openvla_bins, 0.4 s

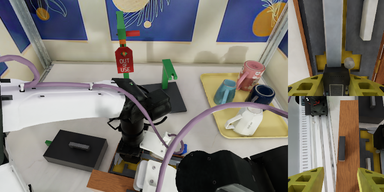R 19 199 359, -65 37 67, 18 -78 60, 38. L -30 176 557, 0 71 70, -24 69 -69, 27. Camera 606, -1 -70 -71

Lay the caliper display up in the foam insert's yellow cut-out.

128 128 128 128 128 128 106 126 133 132 128 128 129 42
